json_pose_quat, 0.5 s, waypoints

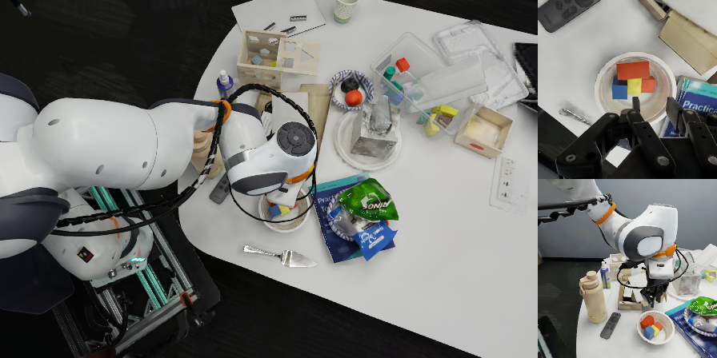R 451 -137 167, 0 -1 -100, 99 -10 0, 37. Camera 280 -306 1076, 15 23 -96, 84 -55 0
{"arm": {"position": [0.451, -0.137, 0.167], "rotation": [0.004, 0.742, 0.671, -0.002], "gripper": 0.037}}

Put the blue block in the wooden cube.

{"arm": {"position": [0.421, -0.186, 0.154], "rotation": [0.001, 0.752, 0.660, 0.000]}}
